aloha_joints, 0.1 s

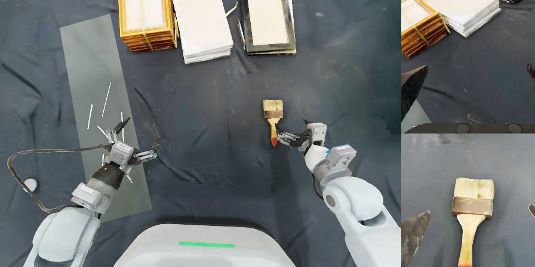R joints -86 57 21 94 28 -15 1, 417 -306 109, 75 12 -65, 16 -99 1, 101. L joints 101 -69 -30 -113 4 7 13, 378 185 227, 83 -31 -47, -45 -86 -23, 101. Camera 302 -1 701, 11 4 -99, 1 -100 -4
[1.760, -1.203, -0.523, -1.978, 0.069, 0.125, 0.229, 1.00, -1.503, 0.997, 0.372, 1.639, 0.487, -0.260, 0.010, 1.00]

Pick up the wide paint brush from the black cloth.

[1.768, -1.199, -0.473, -1.972, 0.150, 0.067, 0.203, 1.00, -1.410, 1.055, 0.333, 1.554, 0.474, -0.293, 0.040, 1.00]
